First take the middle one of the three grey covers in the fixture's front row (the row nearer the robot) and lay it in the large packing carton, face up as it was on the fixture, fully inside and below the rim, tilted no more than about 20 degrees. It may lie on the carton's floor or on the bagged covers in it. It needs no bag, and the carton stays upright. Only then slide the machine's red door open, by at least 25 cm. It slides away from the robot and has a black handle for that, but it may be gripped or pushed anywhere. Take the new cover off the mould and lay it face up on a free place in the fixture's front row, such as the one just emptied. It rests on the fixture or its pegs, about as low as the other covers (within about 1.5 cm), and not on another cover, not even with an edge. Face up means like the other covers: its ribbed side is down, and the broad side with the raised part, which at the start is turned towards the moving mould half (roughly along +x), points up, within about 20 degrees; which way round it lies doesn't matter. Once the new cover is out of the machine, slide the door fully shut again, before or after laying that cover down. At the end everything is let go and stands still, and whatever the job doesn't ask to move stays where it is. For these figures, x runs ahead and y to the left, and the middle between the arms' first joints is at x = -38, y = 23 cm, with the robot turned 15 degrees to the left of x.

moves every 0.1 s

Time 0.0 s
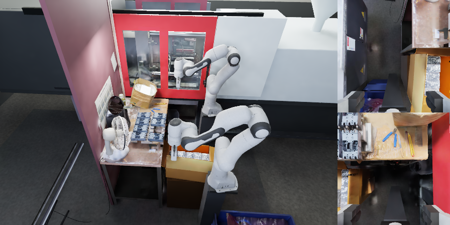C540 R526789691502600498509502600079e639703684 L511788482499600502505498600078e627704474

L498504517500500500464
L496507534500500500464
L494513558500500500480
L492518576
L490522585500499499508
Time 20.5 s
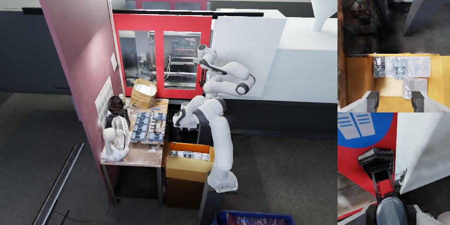C540 R587753729521586546591499459034e666747639 L537833583502600500600498491041e563706498

R433500505499493501500
R432500505499492501500
R429500505499491501500
R439500504499491501500
R435500505499490502500
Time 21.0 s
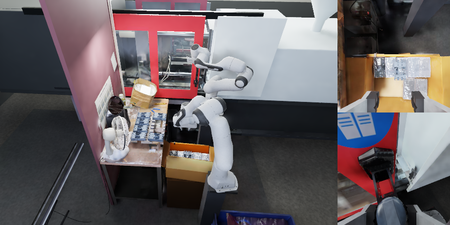C540 R572753730522586547591499459034e660732644 L537833583502600501600498491041e563706498

R431500505498490502500
R426500505498489502500
R435500505498489502500
R431500505498488502500
R428500505498488502500
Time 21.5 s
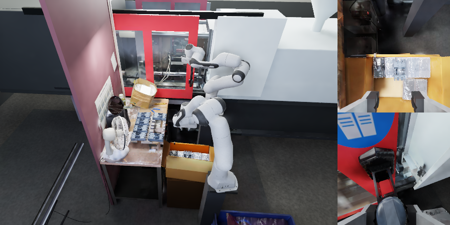C540 R560753731521586547592499460034e653722648 L537834583503600501600497491041e562706498

R424500505498487501500
R434500505498488501500
R430500505498487501500
R428500505497487502500
R424500505497487502500
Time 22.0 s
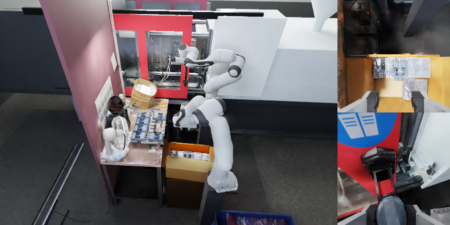C540 R544753732520585549593499463033e642711655 L537834583503600501600498491041e562706498

R435500505497488502500
R432500505497488502500
R429500506497489501500
R426500506497490501500
R436500505497490501500
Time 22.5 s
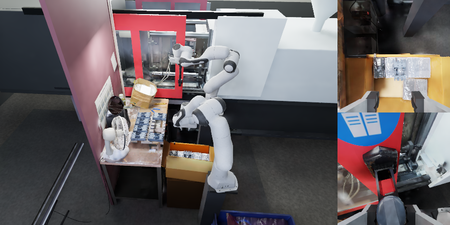C540 R529753733518585549594499467032e631704661 L537834583502600501600498491041e562706498

R433500506497490501500
R430500506498489501500
R426500506498489501504
R436500506498489501500
R433500506498489501500
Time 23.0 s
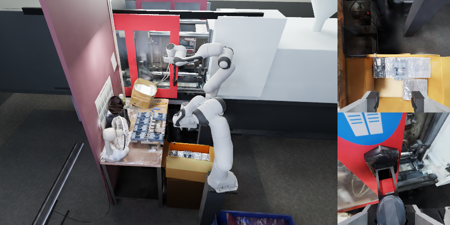C540 R515753734516586549595499470031e619700668 L537834583502600501600498491041e562706498

R430500506498489501500
R438500506498490501500
R440500506498490501500
R442500505498490501500
R452500505498490501500
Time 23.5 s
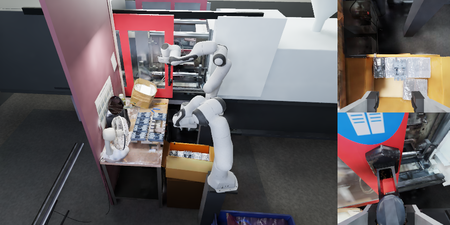C540 R502753734515586549596499472030e609698674 L537834583502600501600498491041e562706498

R461500504498491501500
R472500504498492501534
R480500503499492500535
R489501501498492500525
R495501494498491500500
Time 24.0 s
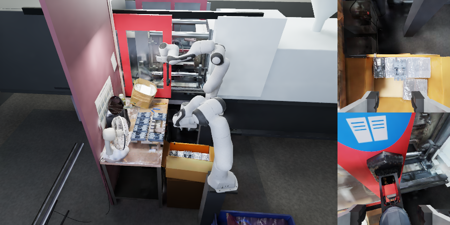C540 R499753738515586549596500472066e606697676 L537834583502600501600498491041e562706498

R494484481499491501505
R492467470499491501505
R496449459503492503505
R500437450506492504500
R510446459509493510500
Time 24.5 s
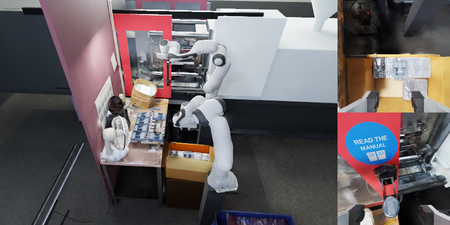C540 R499739731511583554596506472068e610698673 L537834583502600501600498491041e562706498

R519460471511493515500
R527478488512494518500
R531492500512493521500
R533501506512492522500
R534504508512491523500
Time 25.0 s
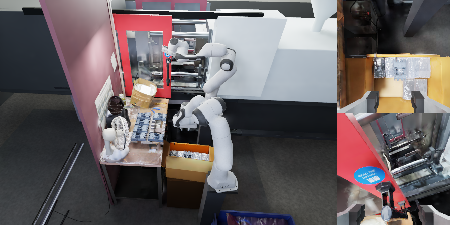C540 R508729732494576565591530473068e625702663 L537834583502600501600498491041e562706498

R534505508512491524500
R534505507512491524500
R534505507512491524500e544541456
R534505508513492524500e535543453
R533504509513493522500
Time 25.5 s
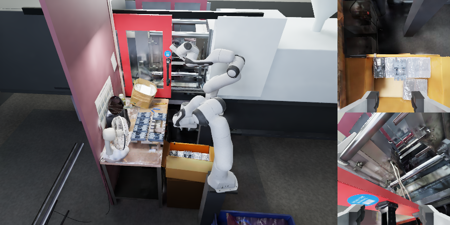C540 R521730741468560573575563481068e641713651 L537834583502600501600498491041e562706498

R530503508513493520500
R524503505511493516500
R515502499509494510500e502525468
R511501498508494508500e496521470
R508499498508495507500
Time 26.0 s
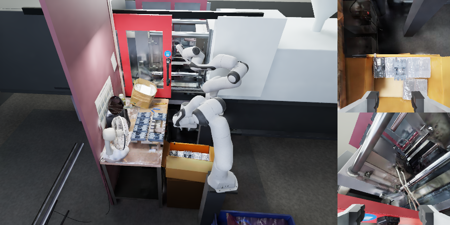C540 R529731745456546577560579487068e644721641 L537834583502600501600498491041e562706498

R507498498508495506500
R506498498508495504500
R505498497507495504500
R505498497507495504500
R506497498506495504500
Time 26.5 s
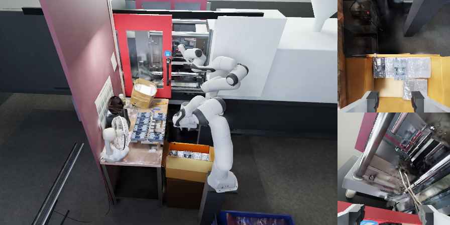C540 R532731748452539579554584491068e642724636 L537834583502600501600498491041e562706498

R505497498506495503500
R503497496505496502500e493509486
R500497495505496500500e494508488
R499496494506496499500
R498496494507495497500
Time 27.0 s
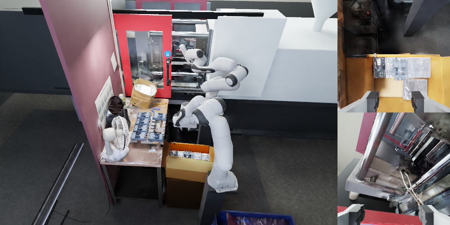C540 R534731748450537579550586491068e641725634 L537834583502600501600498491041e562706498

R498496493506495497500
R499497494505496496500
R499498496504497496500
R500499498504498497500
R500500500502499498500
